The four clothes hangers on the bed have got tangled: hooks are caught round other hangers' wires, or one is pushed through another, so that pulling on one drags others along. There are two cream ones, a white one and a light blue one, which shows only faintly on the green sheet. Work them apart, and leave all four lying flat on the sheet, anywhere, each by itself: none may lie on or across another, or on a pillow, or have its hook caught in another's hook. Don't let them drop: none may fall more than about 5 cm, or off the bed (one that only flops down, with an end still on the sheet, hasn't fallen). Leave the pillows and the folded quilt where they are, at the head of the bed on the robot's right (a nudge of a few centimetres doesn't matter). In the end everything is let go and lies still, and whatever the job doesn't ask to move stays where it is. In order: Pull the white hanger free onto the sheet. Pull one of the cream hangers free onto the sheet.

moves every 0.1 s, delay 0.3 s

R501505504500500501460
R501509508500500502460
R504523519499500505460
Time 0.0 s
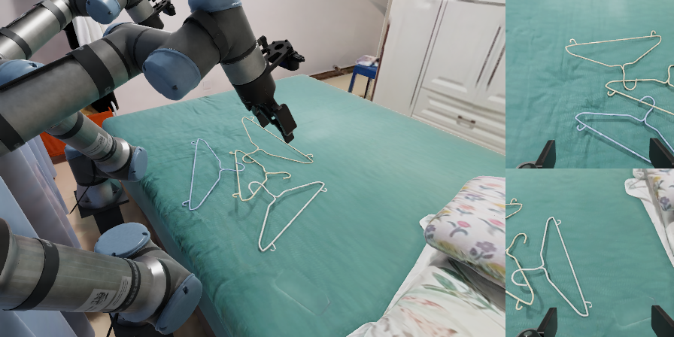C534 R514586408538589524554500416087 L430581540539588526554501416088

R505536529498499508490
R508553543498499511460
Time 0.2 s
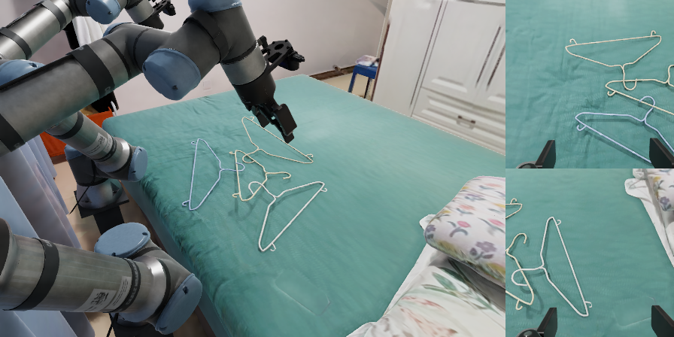C534 R514586409538589524554500416087 L430581540539588526554501416088

R510566553497498514470
R511577562497498517484
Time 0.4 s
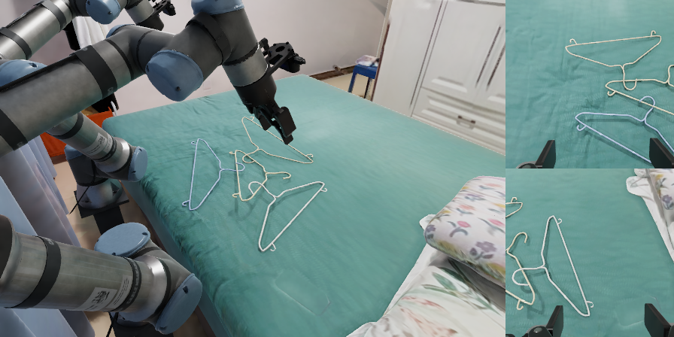C534 R514588410537590524554501416070 L430581540539588526554501416088

R512583567496498518485
R512587569496498519491
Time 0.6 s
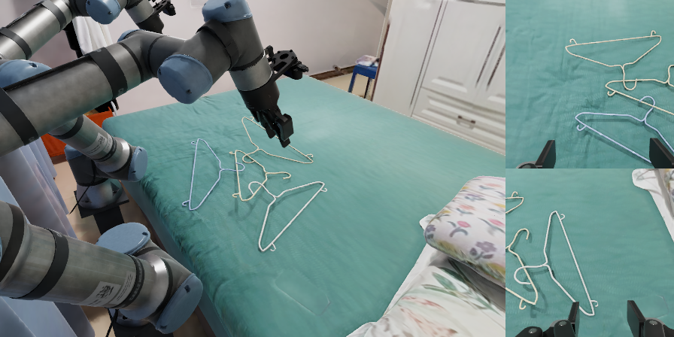C534 R515593415533591524554502416048 L430581540539588526554501416088

R512589570496499519500
R512590571496499519500
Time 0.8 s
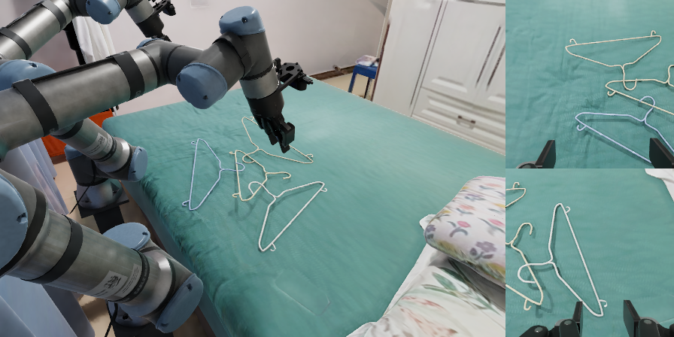C534 R517602422527594523555505417038 L430581540539588526554501416088

R512590571496499519500
R513589572497499519500
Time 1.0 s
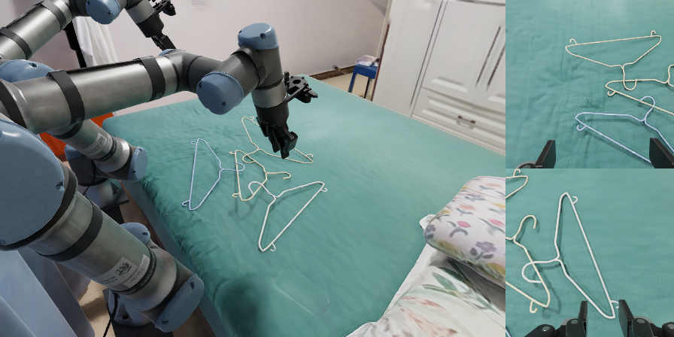C534 R518612430519596521555507417033 L430581540539588526554501416088

R513588572497498519500
R513584568497498518500
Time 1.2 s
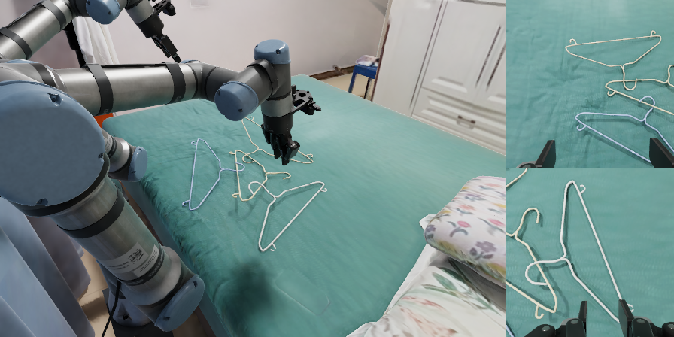C534 R520623439511597519555510417033 L430581540539588526554501416088

R512579564497498517500
R510569555497499515500
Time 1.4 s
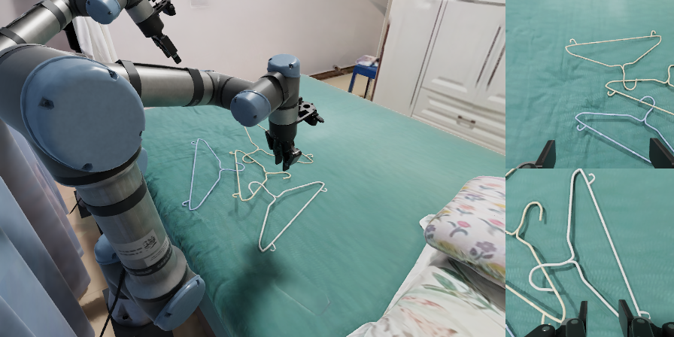C534 R521634447503598518554513417033 L430581540539588526554501416088

R509559548498499513500
R507545537498499510500
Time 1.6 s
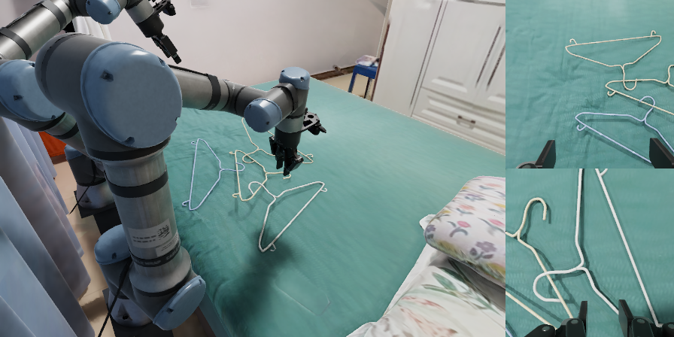C534 R523644455495598517554517417033 L430581540539588526554501416088

R505533528499499507500
R503521518499499504500
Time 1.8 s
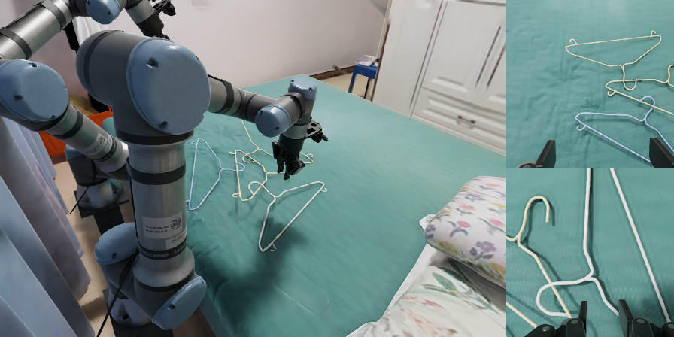C534 R524653462489598515553519417033 L430581540539588526554501416088

R502512511
R501506506
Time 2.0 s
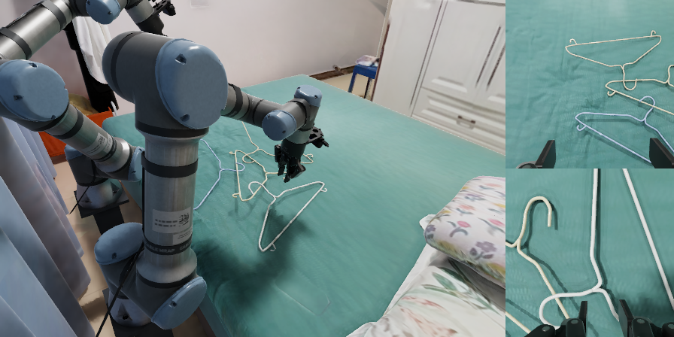C534 R525659467484598514552521417033 L430581540539588526554501416088

R501503503
R501501502
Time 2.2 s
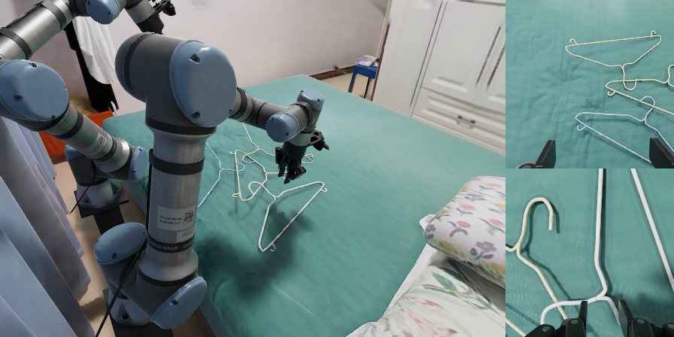C534 R525662470482597514552521417033 L430581540539588526554501416088

hold
hold
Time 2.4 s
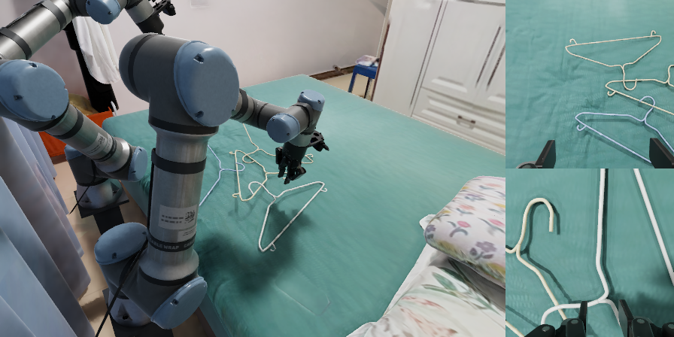C534 R525663470481597514552522417033 L430581540539588526554501416088

hold
hold
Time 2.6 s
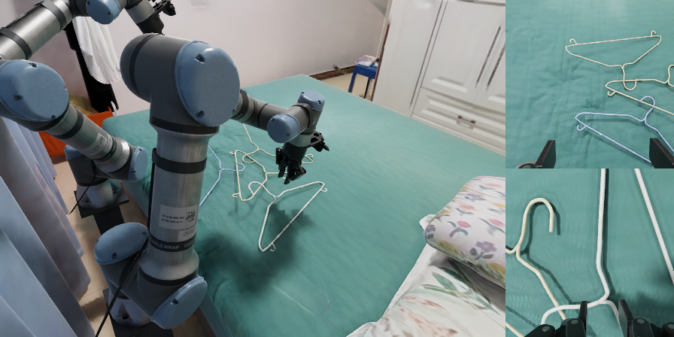C534 R525663471481597514552522417033 L430581540539588526554501416088

hold
hold
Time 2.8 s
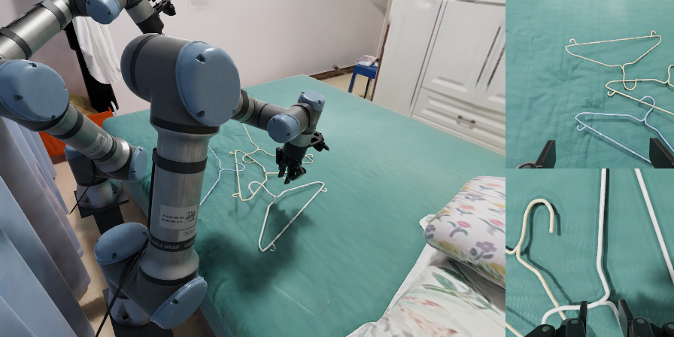C534 R526663471481597514552522418033 L430581540539588526554501416088

R498507500
R496514501
R491531503
R487547504
R487550505
R487550504
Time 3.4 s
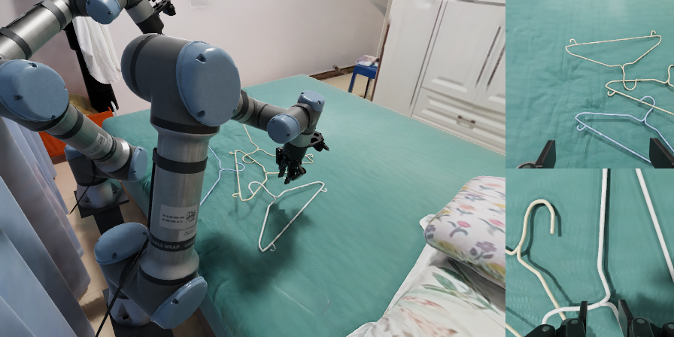C534 R526663471482597514552522418033 L430581540539588526554501416088

R489541503
R492533502
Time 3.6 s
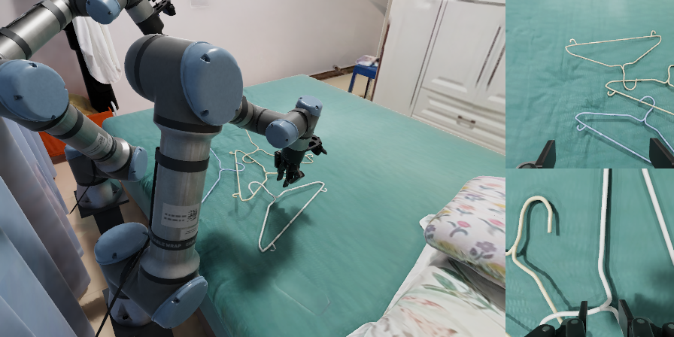C534 R524669472482597514552522418033 L430581540539588526554501416088

R494522501
R496514501
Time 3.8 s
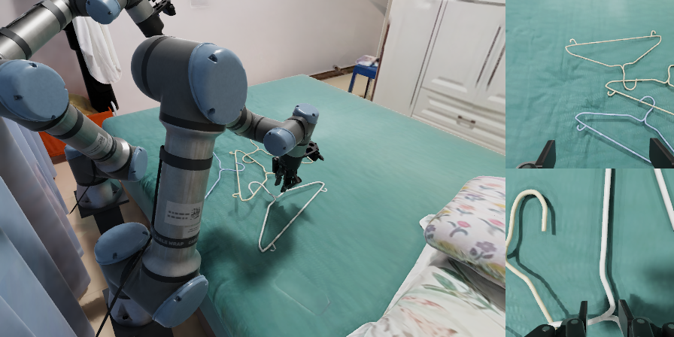C534 R523675472482597514552522418033 L430581540539588526554501416088

R498508500500501501467
R499505499500501501467
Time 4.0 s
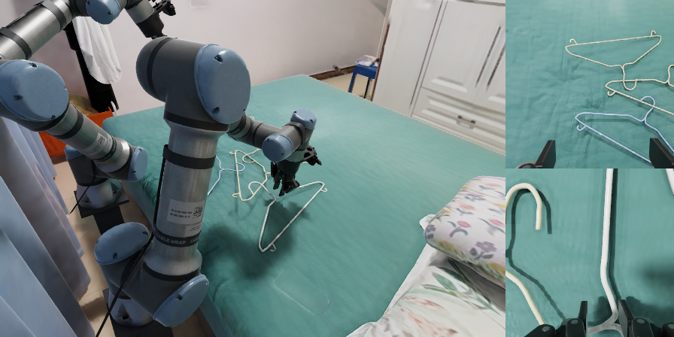C534 R522678473482597514552522418033 L430581540539588526554501416088

R499503499500501501467
R499502499
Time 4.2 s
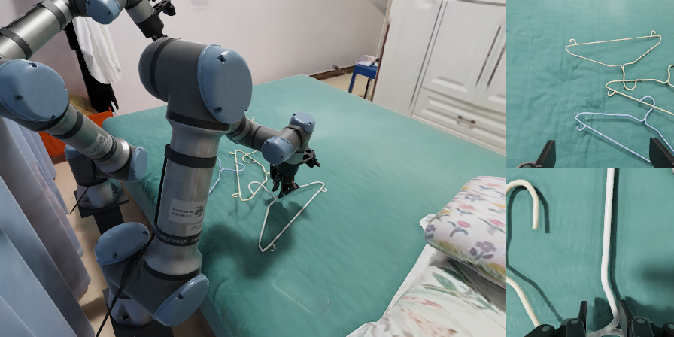C534 R521680473482597514552522418033 L430581540539588526554501416088

R496498501499503500477
R493493504499505500492
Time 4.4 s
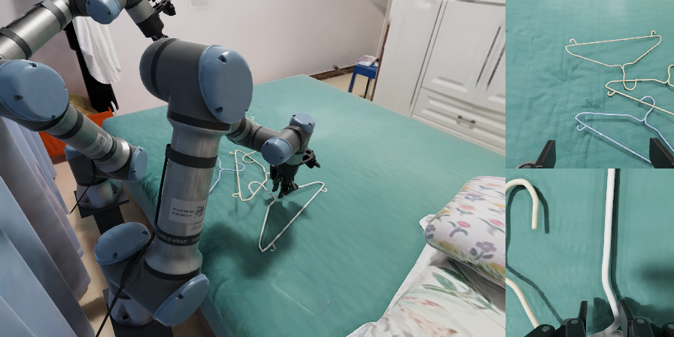C534 R521681473481597514552522418028 L430581540539588526554501416088

R487491509499508500495
R482489514500511500495
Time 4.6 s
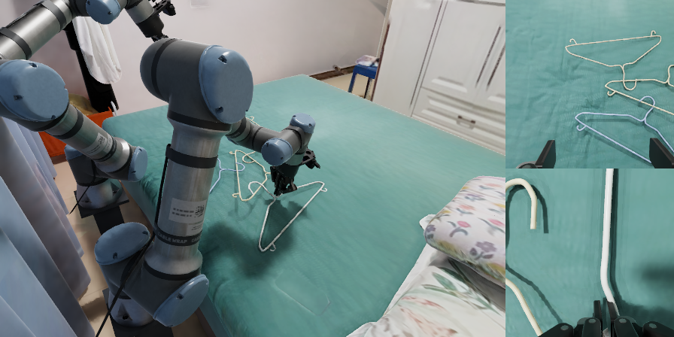C534 R521681473481597514552522417007 L430581540539588526554501416088

R484479512500510500495
R488470510500508499495
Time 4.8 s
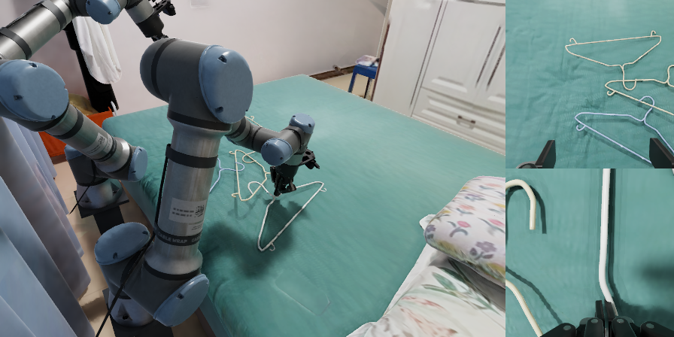C534 R520681473481597514550522416005 L430581540539588526554501416088

R493468507500505499495
R496470503
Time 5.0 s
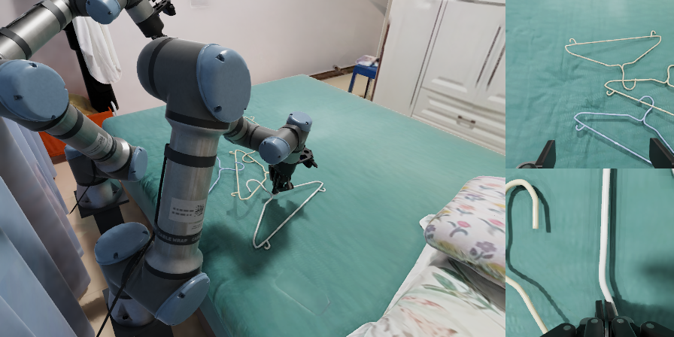C534 R518680475481597514547522414005 L430581540539588526554501416088

R499477503
R500484502
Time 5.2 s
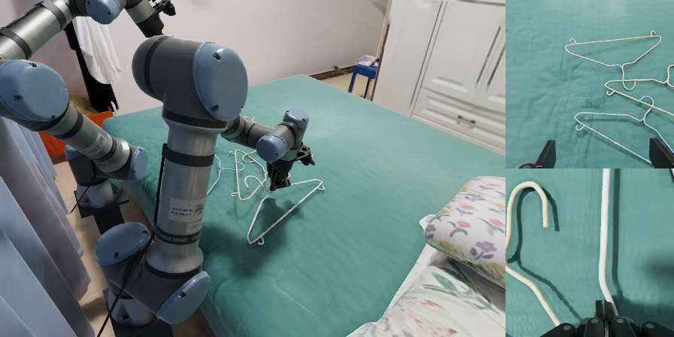C534 R517678476482597515544522413005 L430581540539588526554501416088

R500490501
R500493501
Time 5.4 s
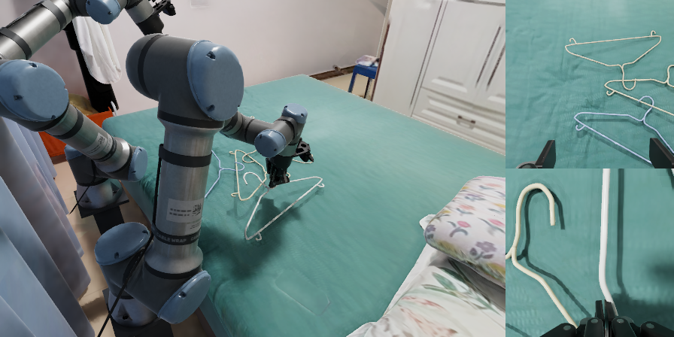C534 R516674476483597515542521412005 L430581540539588526554501416088

R500495501
R500497501
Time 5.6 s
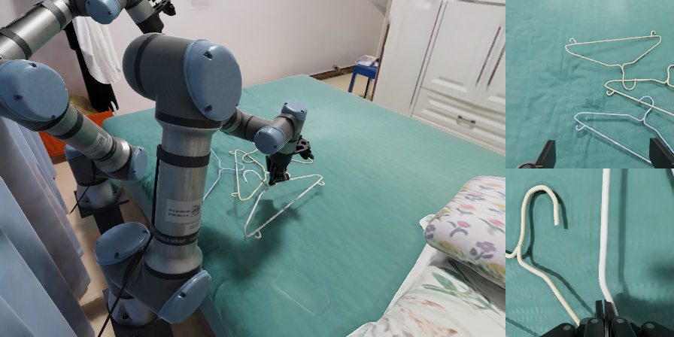C534 R516672477483597515542521412005 L430581540539588526554501416088

R500498501
hold
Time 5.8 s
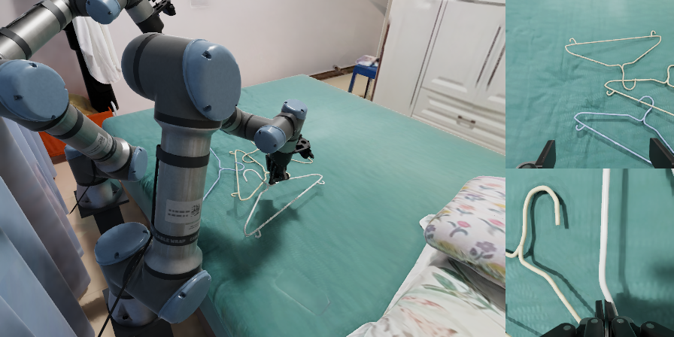C534 R516672477483597515542521412005 L430581540539588526554501416088

hold
hold
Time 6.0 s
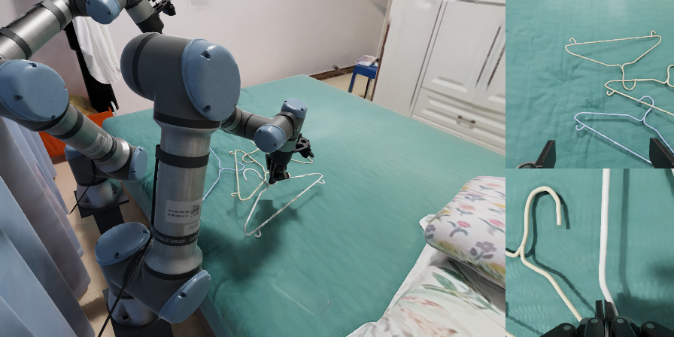C534 R516671477483597515542521412005 L430581540539588526554501416088

hold
R501501494
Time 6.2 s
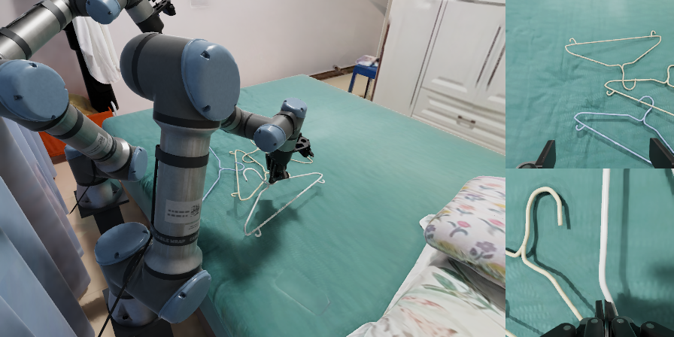C534 R516670477483597516542521412005 L430581540539588526554501416088

R502501488
R505500470498500498495
R507499454496500496495
R510500434494500494495
R512500418493500493495
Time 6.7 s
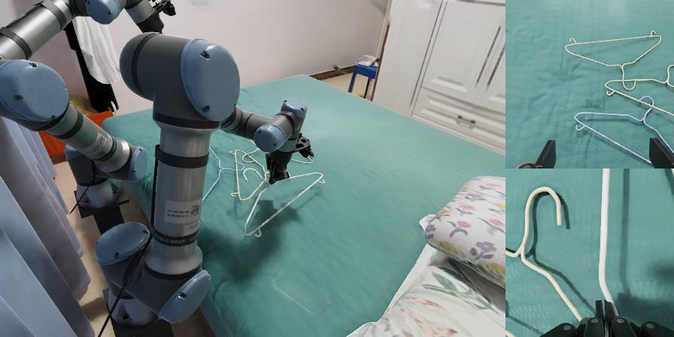C534 R516670477483597516542521412005 L430581540539588526554501416088

R513507409492500492495
R514514405492500492495
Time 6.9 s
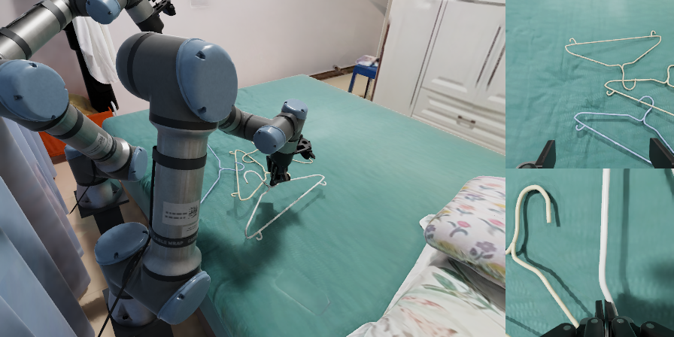C534 R517670471485598514542520411005 L430581540539588526554501416088

R513522407492500492495
R513528410492500492495
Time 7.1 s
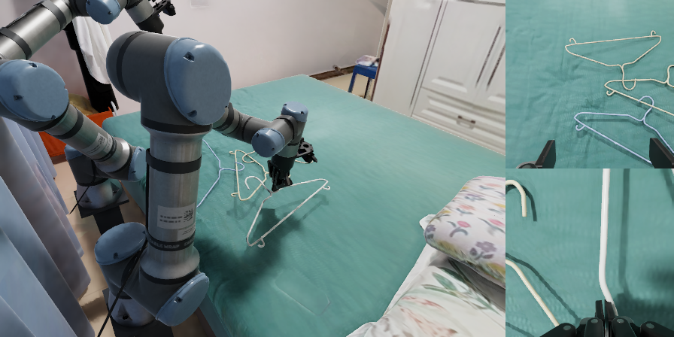C534 R518670462488599512543516411005 L430581540539588526554501416088

R511529420493500493495
R510528428494500494495
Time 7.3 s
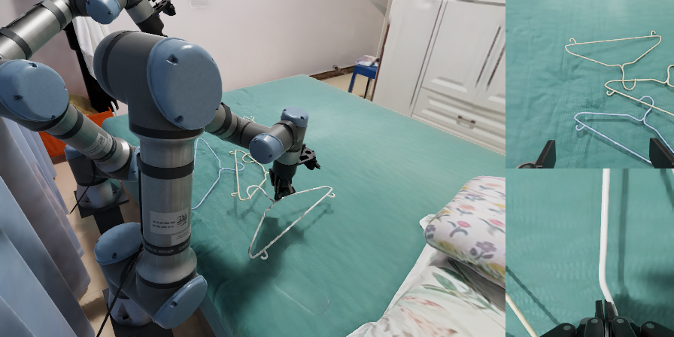C534 R520671451491599508543511410005 L430581540539588526554501416088

R507526446495500495495
R505524460497500497495
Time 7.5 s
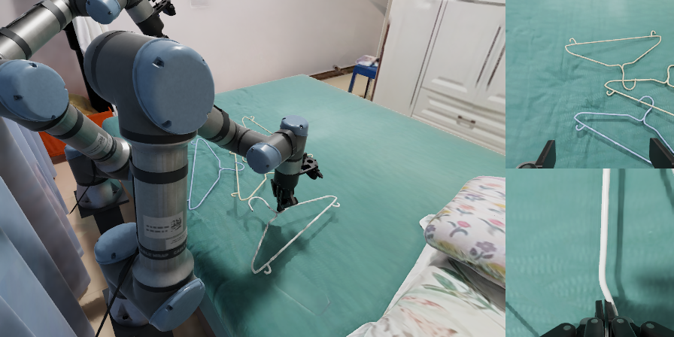C534 R522674440494600505543507410005 L430581540539588526554501416088

R503522475
R501521485
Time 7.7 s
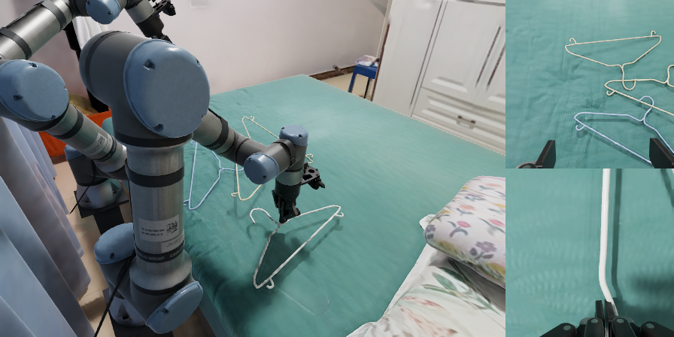C534 R523678431497600502543503410005 L430581540539588526554501416088

R500516492499500500528
R500511495499500500528
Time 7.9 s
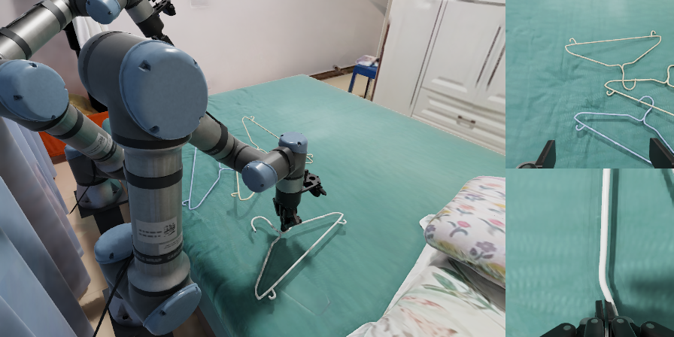C534 R524681426499600501543501410005 L430581540539588526554501416088

R499506497499500500528
R499504498500500500528
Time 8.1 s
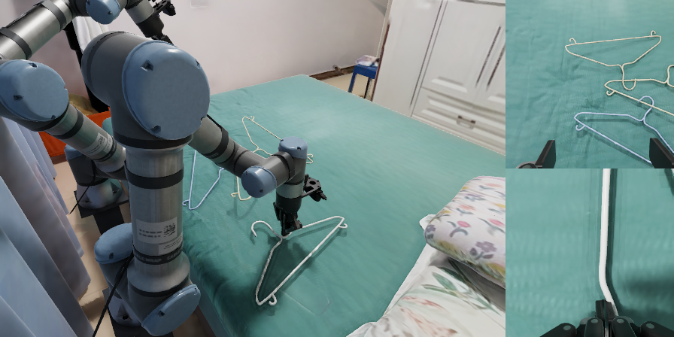C534 R524683424499600501543501410005 L430581540539588526554501416088

R499496498500500500520
R499490499500500500505
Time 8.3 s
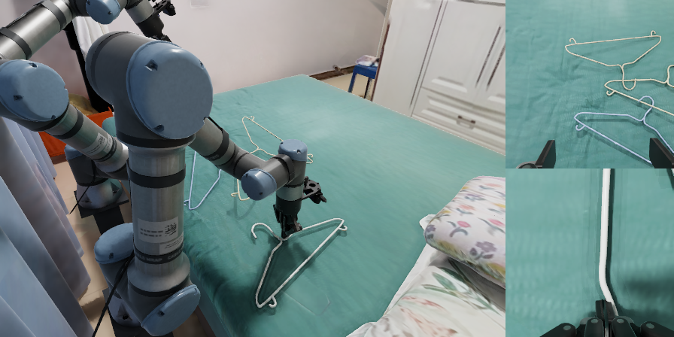C534 R524684424499600500543501410005 L430581540539588526554501416088

R499472500
R499455501
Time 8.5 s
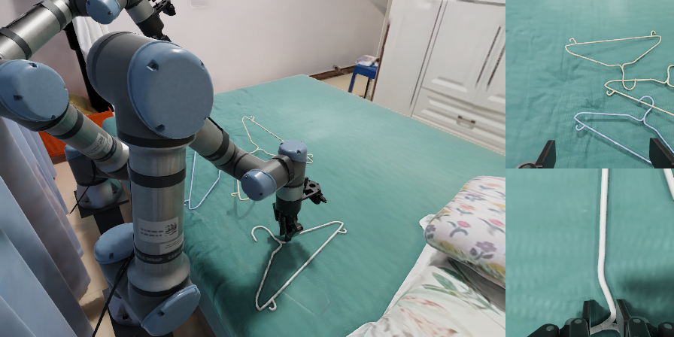C534 R524684424499600500543500410030 L430581540539588526554501416088

R498447517499495501500
R497445533499491502500
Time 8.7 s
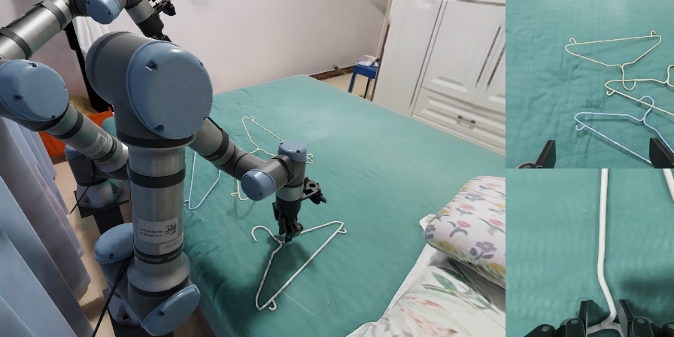C534 R524684423499600500543500410033 L430581540539588526554501416088

R493457559498483503500
R491468579497478504500
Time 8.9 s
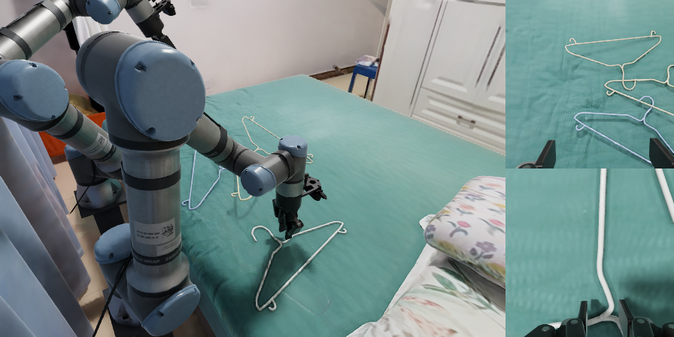C534 R524679424499600500543500410033 L430581540539588526554501416088

R488479595497473505500
R487486604496471506500
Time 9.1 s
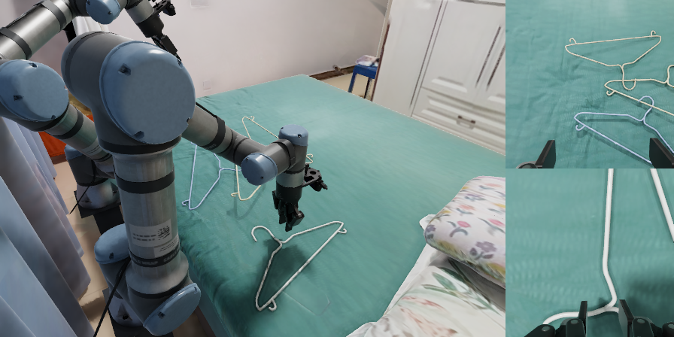C534 R524674425499600500545500411033 L430581540539588526554501416088

R486490609496470506500
R486492611496469506500
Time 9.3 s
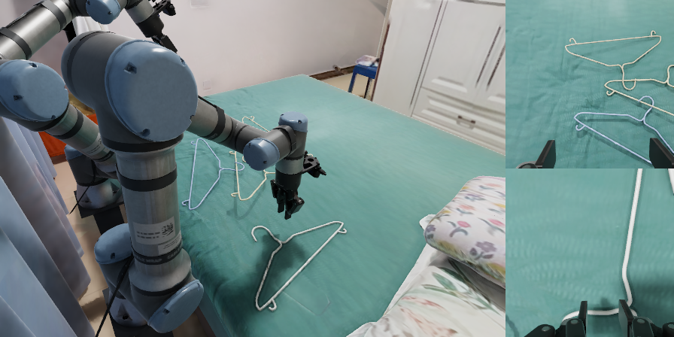C534 R523669433498600499551500414033 L430581540539588526554501416088

R486493612496469506500
R485494612496469506500
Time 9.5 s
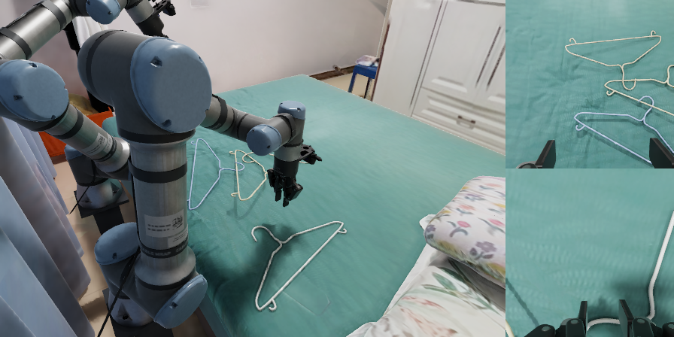C534 R522666448495600496563500423033 L430581540539588526554501416088

R486494607497470506500
R486495601497472505500
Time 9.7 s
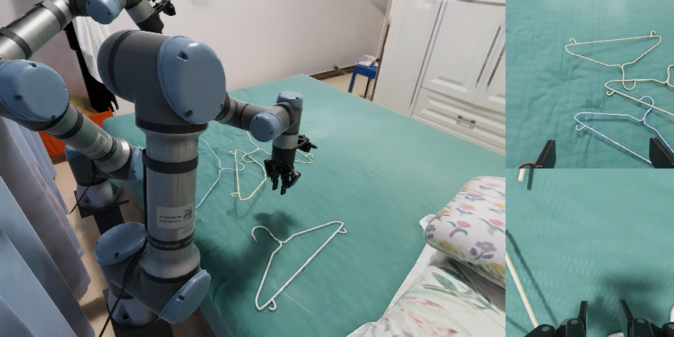C534 R521665458494600495570500429033 L430581540539588526554501416088

R488496587497476505500
R490496575497479504500
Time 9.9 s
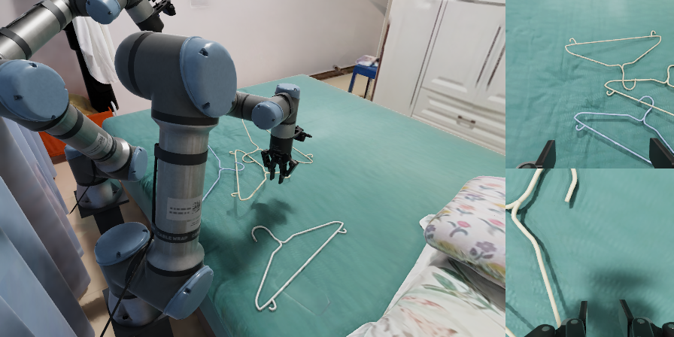C534 R519664475492599492581501441033 L430581540539588526554501416088

R492497556498484503500
R494498542499488502500
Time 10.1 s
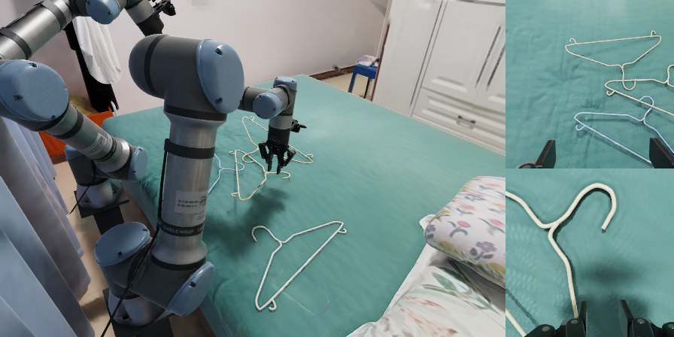C534 R517664487491599489587503451033 L430581540539588526554501416088

R496499526499492502500
R497500515499496501500
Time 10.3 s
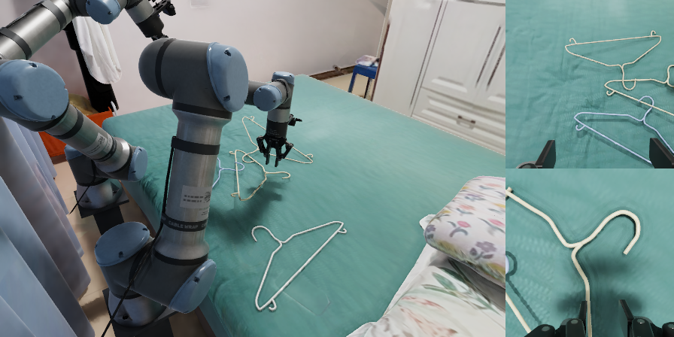C534 R516663496490599487591504459033 L430581540539588526554501416088

R498500508
R499501504
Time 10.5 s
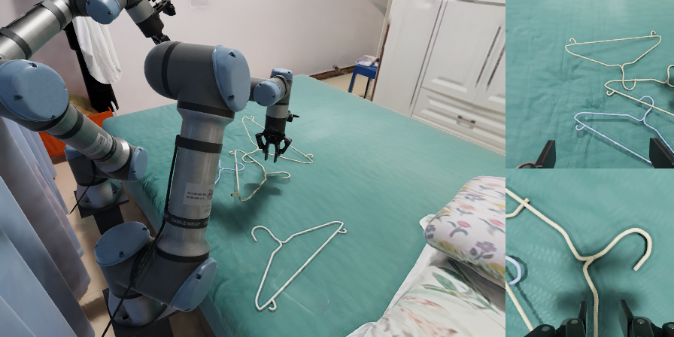C534 R516663502490599486593504464033 L430581540539588526554501416088

hold
hold
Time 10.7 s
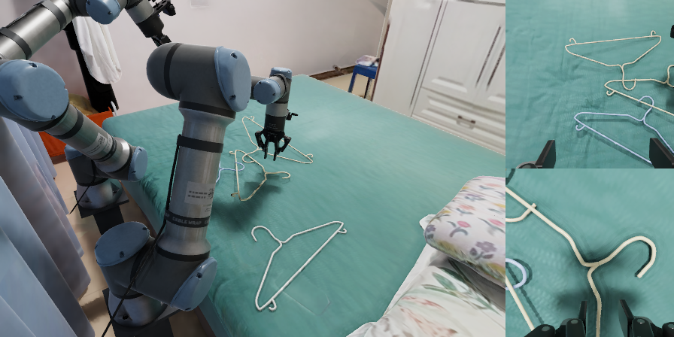C534 R515663504490599486594505466033 L430581540539588526554501416088

hold
hold
